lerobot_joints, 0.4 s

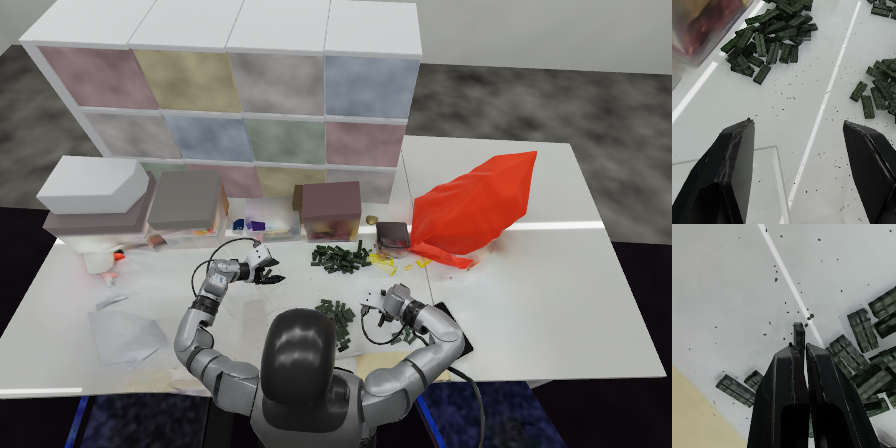R joints -68 -60 74 -7 36 61 36, 267 -182 32, 5 4 -100, 94 -33 3, 4. L joints -46 60 -28 16 -37 26 -56, 352 141 118, 37 -75 -55, -87 -48 8, 51. Camera -110 -48 1073, 55 3 -83, 7 -100 1
{"right_j1.pos": -68.4, "right_j2.pos": -59.8, "right_j3.pos": 74.4, "right_j4.pos": -7.1, "right_j5.pos": 36.1, "right_j6.pos": 61.3, "right_j7.pos": 36.4, "right_grip.pos": 5, "left_j1.pos": -45.7, "left_j2.pos": 60.3, "left_j3.pos": -27.6, "left_j4.pos": 16.0, "left_j5.pos": -37.0, "left_j6.pos": 25.8, "left_j7.pos": -55.7, "left_grip.pos": 63}

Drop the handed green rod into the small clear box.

{"right_j1.pos": -70.8, "right_j2.pos": -65.1, "right_j3.pos": 75.3, "right_j4.pos": -15.2, "right_j5.pos": 32.7, "right_j6.pos": 54.9, "right_j7.pos": 38.4, "right_grip.pos": 0, "left_j1.pos": -46.6, "left_j2.pos": 59.7, "left_j3.pos": -27.9, "left_j4.pos": 14.1, "left_j5.pos": -37.9, "left_j6.pos": 25.9, "left_j7.pos": -57.1, "left_grip.pos": 64}
